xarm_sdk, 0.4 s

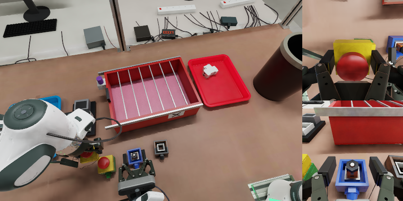R 294 39 60, 94 0 -34, 0 -100 1, 66. L 317 197 152, 0 0 -100, -1 -100 0, 63. Camera 143 -7 790, 47 -10 -88, -22 -98 -1
right.set_servo_cartesian([294.3, 38.7, 60.1, 178.3, -70.1, 1.6])
right.set_gripper_position(677)
left.set_servo_cartesian([316.6, 197.1, 151.6, -179.9, 0.0, -0.5])
left.set_gripper_position(648)

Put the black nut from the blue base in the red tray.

right.set_servo_cartesian([294.2, 38.7, 62.0, 179.8, -69.9, 0.2])
right.set_gripper_position(3)
left.set_servo_cartesian([316.6, 197.0, 151.7, -179.9, 0.0, -0.5])
left.set_gripper_position(230)
